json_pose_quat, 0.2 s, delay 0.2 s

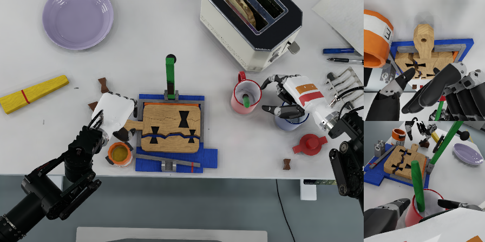R 484 -225 144, 3 89 -45, 94 13 31, 38, tips -51 103 197, -57 161 213, -54 106 159, -75 108 152, -95 111 146. L 430 90 67, -5 -59 -81, 100 -7 -1, 28, tips 34 111 188, 39 173 196, 42 129 142, 58 138 132, 77 145 123. Camera 166 -37 1260, 22 1 -97, 3 -100 0
{"right": {"position": [0.484, -0.225, 0.144], "rotation": [0.290, -0.497, -0.693, -0.435], "gripper": 0.038, "thumb": [-0.051, 0.103, 0.197], "index": [-0.057, 0.161, 0.213], "middle": [-0.054, 0.106, 0.159], "ring": [-0.075, 0.108, 0.152], "little": [-0.095, 0.111, 0.146]}, "left": {"position": [0.430, 0.090, 0.067], "rotation": [0.210, 0.695, 0.648, -0.230], "gripper": 0.028, "thumb": [0.034, 0.111, 0.188], "index": [0.039, 0.173, 0.196], "middle": [0.042, 0.129, 0.142], "ring": [0.058, 0.138, 0.132], "little": [0.077, 0.145, 0.123]}}

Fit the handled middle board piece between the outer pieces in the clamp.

{"right": {"position": [0.486, -0.240, 0.150], "rotation": [0.289, -0.499, -0.691, -0.437], "gripper": 0.044}, "left": {"position": [0.431, 0.090, 0.069], "rotation": [0.211, 0.694, 0.648, -0.230], "gripper": 0.034, "thumb": [0.034, 0.112, 0.188], "index": [0.039, 0.172, 0.196]}}
